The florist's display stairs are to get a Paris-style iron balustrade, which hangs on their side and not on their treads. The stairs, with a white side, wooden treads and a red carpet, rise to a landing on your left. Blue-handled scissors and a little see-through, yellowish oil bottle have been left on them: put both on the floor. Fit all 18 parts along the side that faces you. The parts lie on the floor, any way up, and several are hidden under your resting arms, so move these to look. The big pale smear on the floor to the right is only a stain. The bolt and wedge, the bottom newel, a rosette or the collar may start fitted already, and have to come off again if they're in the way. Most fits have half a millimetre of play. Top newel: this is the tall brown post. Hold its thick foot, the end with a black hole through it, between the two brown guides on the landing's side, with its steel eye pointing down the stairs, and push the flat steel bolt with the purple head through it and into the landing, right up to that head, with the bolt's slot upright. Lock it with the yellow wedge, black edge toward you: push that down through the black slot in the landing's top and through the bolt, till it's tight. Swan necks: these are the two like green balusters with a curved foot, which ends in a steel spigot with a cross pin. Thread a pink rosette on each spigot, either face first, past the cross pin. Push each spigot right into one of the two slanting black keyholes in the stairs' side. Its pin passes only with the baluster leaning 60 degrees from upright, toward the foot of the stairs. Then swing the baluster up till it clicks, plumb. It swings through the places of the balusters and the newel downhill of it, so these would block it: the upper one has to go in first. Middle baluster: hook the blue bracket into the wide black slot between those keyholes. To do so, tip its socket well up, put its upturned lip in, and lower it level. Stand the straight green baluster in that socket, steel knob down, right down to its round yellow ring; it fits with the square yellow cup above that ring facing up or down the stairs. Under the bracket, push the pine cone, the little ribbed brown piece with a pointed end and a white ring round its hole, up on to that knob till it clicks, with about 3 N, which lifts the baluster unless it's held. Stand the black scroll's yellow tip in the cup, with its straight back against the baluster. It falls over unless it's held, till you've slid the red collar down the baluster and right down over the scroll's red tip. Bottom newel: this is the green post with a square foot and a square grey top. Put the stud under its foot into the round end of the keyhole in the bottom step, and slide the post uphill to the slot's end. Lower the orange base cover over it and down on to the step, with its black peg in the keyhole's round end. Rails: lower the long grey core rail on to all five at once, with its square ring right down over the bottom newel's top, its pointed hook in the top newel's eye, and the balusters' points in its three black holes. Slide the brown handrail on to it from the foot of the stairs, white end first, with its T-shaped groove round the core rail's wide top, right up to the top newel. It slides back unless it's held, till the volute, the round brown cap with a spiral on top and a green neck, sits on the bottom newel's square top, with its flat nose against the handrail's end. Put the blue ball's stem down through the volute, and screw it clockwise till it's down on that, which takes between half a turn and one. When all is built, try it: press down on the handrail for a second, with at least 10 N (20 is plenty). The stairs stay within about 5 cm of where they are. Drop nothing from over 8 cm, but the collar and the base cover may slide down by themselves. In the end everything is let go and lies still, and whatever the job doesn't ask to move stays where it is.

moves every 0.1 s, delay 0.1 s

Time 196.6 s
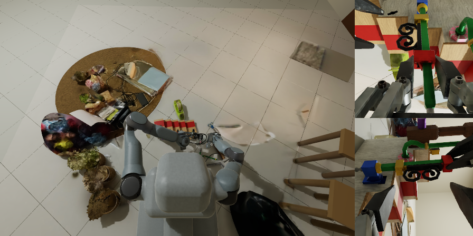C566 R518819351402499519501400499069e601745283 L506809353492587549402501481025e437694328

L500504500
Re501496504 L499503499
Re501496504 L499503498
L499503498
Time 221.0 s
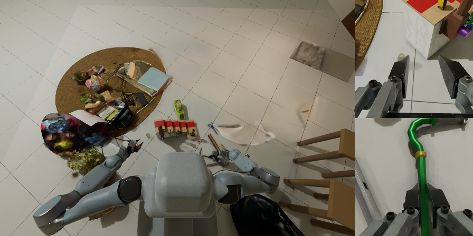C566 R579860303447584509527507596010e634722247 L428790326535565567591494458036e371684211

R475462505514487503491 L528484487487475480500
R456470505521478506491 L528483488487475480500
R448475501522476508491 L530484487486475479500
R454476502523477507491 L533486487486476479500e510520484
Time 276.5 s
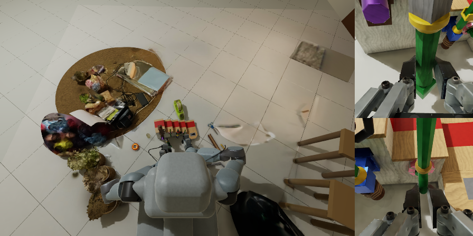C566 R520846357488568573598497519011e603741286 L482828331512564576599485497020e399750232

R501500500500500500510
R500503494
R500504494
R500503495
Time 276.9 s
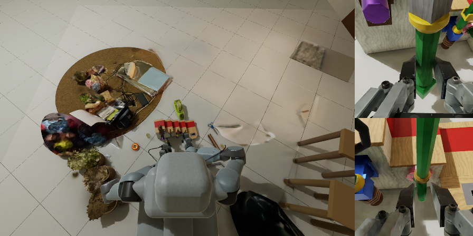C566 R520845358488567573598497519021e603741287 L482828331512564576599485497020e399750232

R500502497
R501494491
R502487484
R501483481
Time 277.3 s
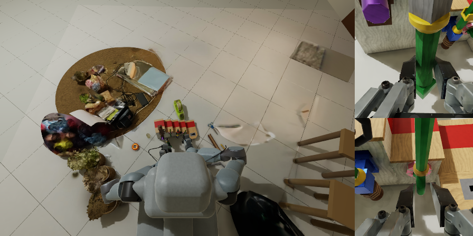C566 R521843355489568573598496519021e605740286 L482828331512564576599485497020e399750232

R500483481
R499490488
R498497495
hold
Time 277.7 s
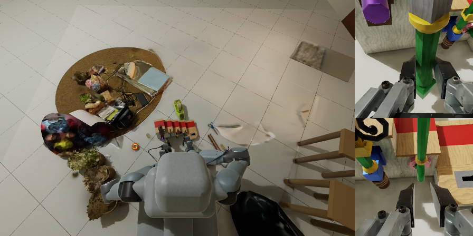C566 R521839350488568572598497519021e609737284 L482828331512564576599485497020e398750233

hold
hold
R504479483498485506523 L519486497500514498490
R509459465496470512523 L538472493499528496490
R520450460496468512516 L544462495499533495490
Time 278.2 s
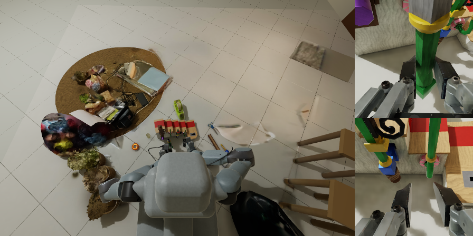C566 R523832342467568565591506540040e619727280 L490824329529565571596482477020e394746236

R511447458496467513500 L546461495500533494490
R511447459496467513500e539441461 L544461495500533494490
R516449462496468512500e527453463 L542464494499532495490
R514455470497473511500 L541463497500532495490e498494535
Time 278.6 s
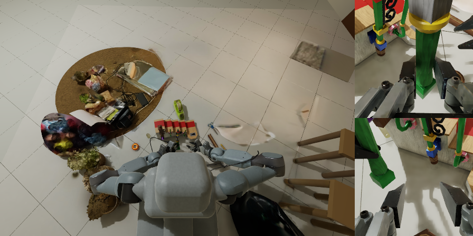C566 R525810321427561532557526578044e638703267 L510809325564562545571473435020e386738249

R514463479499478509500 L542463497500532495490e506498541
R509481492500488505500 L531472502501524496490
R506496504 L522480504501517497490
R501500503 L510494500500508499490
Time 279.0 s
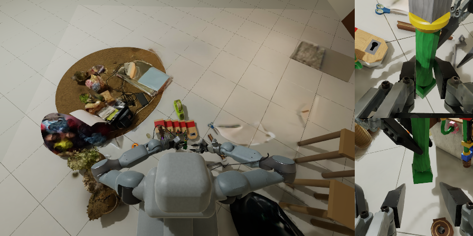C566 R529801315418555517538531587044e641696262 L524797323580557517540469414020e387736262

R500499502 L502499503
R500499502
R500499502
R500499502
hold
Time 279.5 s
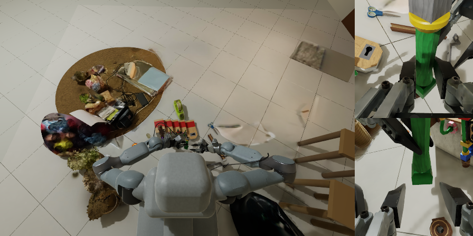C566 R529801315418555517538531587044e641696262 L525797324581557516539469413020e388736265

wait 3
R492505502501501500500
R484511504501501501500
R481514501
R484515501
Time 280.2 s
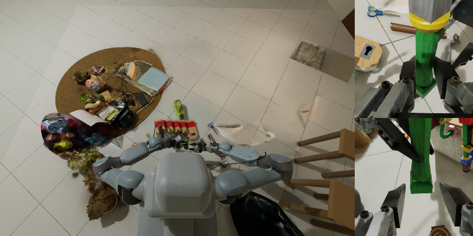C566 R524803317417553518538530587044e639699266 L525797324581557516539469413020e388737265

R489511500
R492508499
R498506499
R500504498
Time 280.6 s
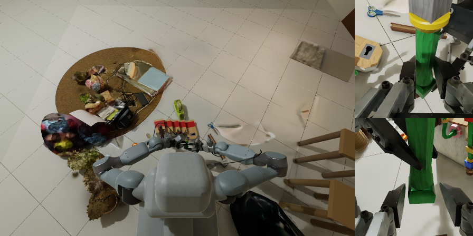C566 R520806318417553518538530587044e638703269 L525797324581557516539469413020e388737265

R502503498
R501502497
R501502497
R501501498
hold
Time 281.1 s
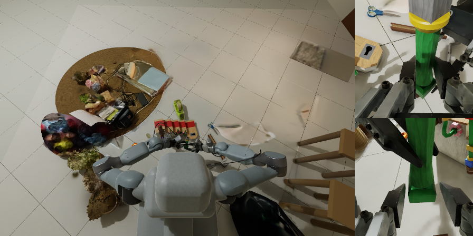C566 R520807318417553518538530587044e637703269 L525797324581557516539469413020e388737265

R500500499500501500460
R500500500500501500460
R500500500500500500467
R501500501500500500469
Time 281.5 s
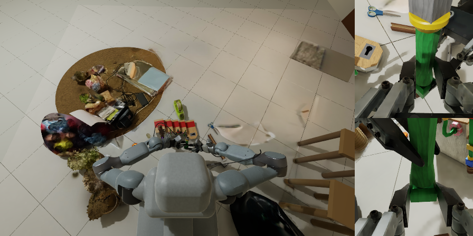C566 R520807317417553518539531587032e638703269 L525797324581557516539469413020e388736265

R500500500500500500469
R500500500500500500469
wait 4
L500499500500500500514
L500499500500500500513
L500500501500500500511
hold
hold
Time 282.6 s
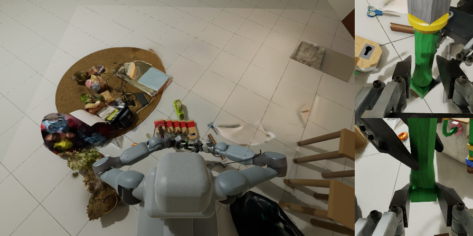C566 R520807317417553518539531587032e638703269 L525797323581557516539469413031e387736264

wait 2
L491493498
L482487496
L478485495
L480485494
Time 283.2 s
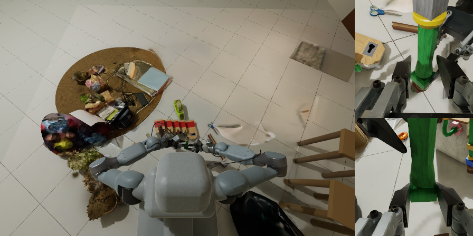C566 R520807317417553518539531587032e638703269 L519793323581557516539469413031e384732263

L489491496e489484498
L497496498e496493502
L500500498
hold
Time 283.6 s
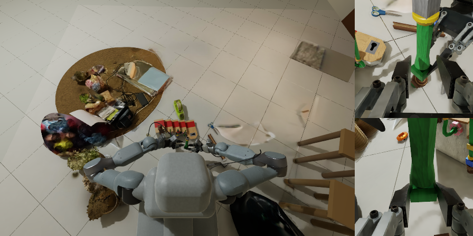C566 R520807317417553518539531587032e638703269 L516791322581557516539469413031e380727262

hold
R511517521504512497490 L474509502502503507513
R522534541508524495490 L448518505504507513513
R525543542508528495490 L437521510505507515509
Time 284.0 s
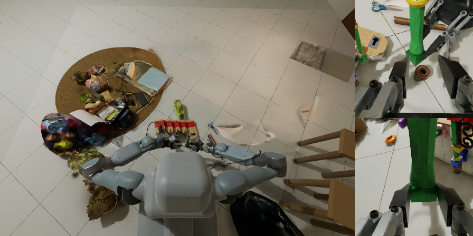C566 R525813328425555536555523580032e636707269 L506794323576563514536475410042e377722261

R523543541508528495490 L437522509505507515500
R523543542508528495490 L437522508505507515500
R523543543509528495490e475549501 L438521509505507515500
R524543543509528495490e469554498 L438522509504507515500
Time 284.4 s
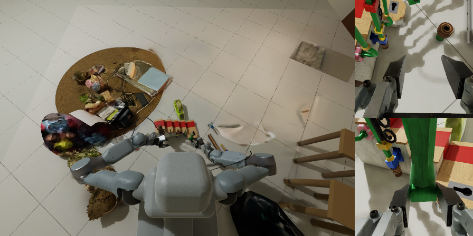C566 R536830347452552570585508552032e629721271 L480803326562578511530490405044e372711259

R525543543508528495490 L438523509504506515500
R520535535507522496490 L439526509503506515500
R515526526505516497490 L441528507502506515500
R510514513502509498490 L442531508500506516500
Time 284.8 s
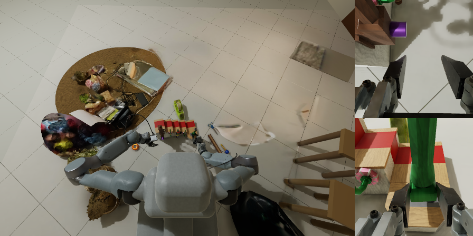C566 R545844362481546587598499522032e617738271 L455813330545589510521501402044e370706259

R503505504e495509492 L443534507498505516500
Re500505490 L445536508498504516500
R499501499 L444537506498505517500
R498500500 L445537506498505517500
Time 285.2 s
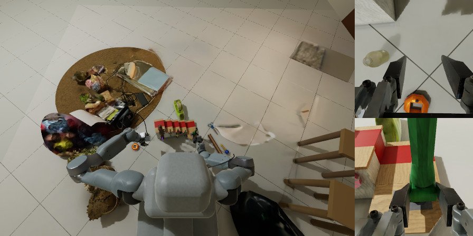C566 R546845363484546587598499519032e614742270 L431828333522597506511503401044e372709263

R498499500 L445537507498504516500e509517511
R498500499 L445538506497504516500e511519511
R498500499 L445538505497504516500
R498500499 L452533504498504514500
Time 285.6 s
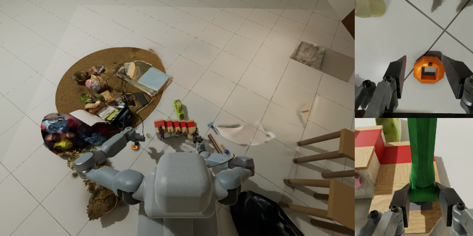C566 R546845363484546587598499519032e614742270 L409843336498600502503502400044e375714268

Re500503492 L459527503498503512500
Re500503492 L478514502499501507500
L493504500
hold
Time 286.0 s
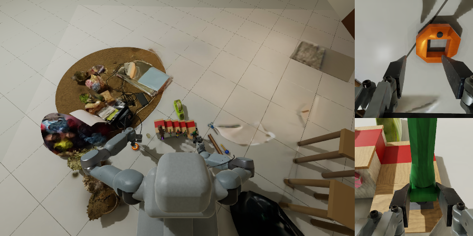C566 R546845363484546587598499519032e614743268 L398849337488599501500501400044e378718271

hold
hold
R499503500
R498506499
R500505499
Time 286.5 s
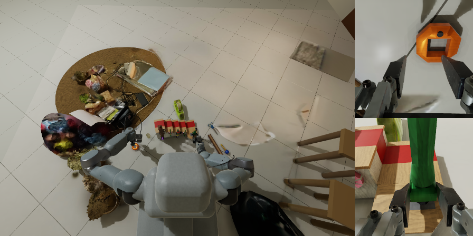C566 R545846363483546587598499519032e613743268 L398849337488599501500501400044e378718271

R502502499
hold
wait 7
R502501501500499499490
R502501500
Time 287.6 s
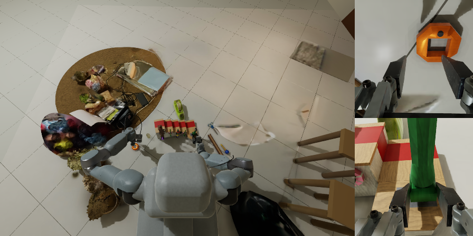C566 R545847363483546587598499520032e613743268 L398849337488599501500501400044e378718271

R502501500
R500501500
R500503500
R499504500
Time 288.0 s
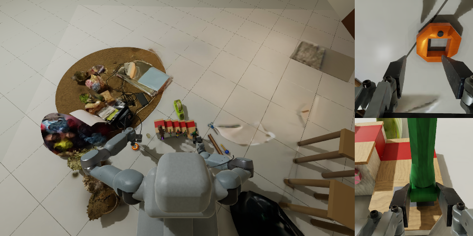C566 R546847363483546587598498520032e613744267 L398849337488599501500501400044e378718271

R498505499e497505494
R497505498e496506493
R498507497
R498509497
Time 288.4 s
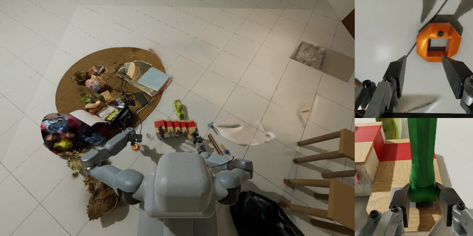C566 R546847364483545588598498520032e612745266 L398849337488599501500501400044e378718271

R499508496
R499508495
R499508494
R500508494
R500508494
R499508494
R499508494
R500508494
R500508494
R499508494
R499508494
R500508494
R500508494
R499504494
R499499494
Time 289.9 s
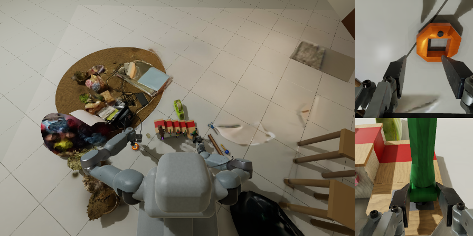C566 R546847364483545588598498520032e612745266 L398849337488599501500501400044e378718271

R499495494
R499491496
R498494499
R497497500
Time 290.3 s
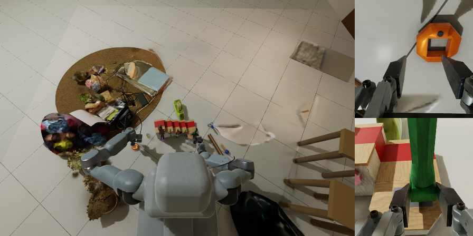C566 R546845363483546587598498520032e614743266 L398849337488599501500501400044e378718271

R498500500
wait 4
R498501499
R497502499
R497504500
R498505500
